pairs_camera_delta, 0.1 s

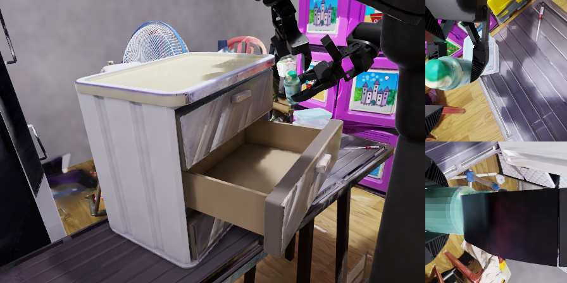R 275 -168 1009, -80 43 42, -4 -73 68, 53. L 256 -217 953, 29 64 71, -94 31 11, 80. Camera 457, -7 -91 -40

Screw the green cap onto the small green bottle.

R: position x=+0 y=+0 z=+0 rotation rx=+0.0 ry=+0.0 rz=+0.0 grip=-14 | L: position x=-1 y=-1 z=+1 rotation rx=+0.3 ry=-0.2 rz=+0.3 grip=+1
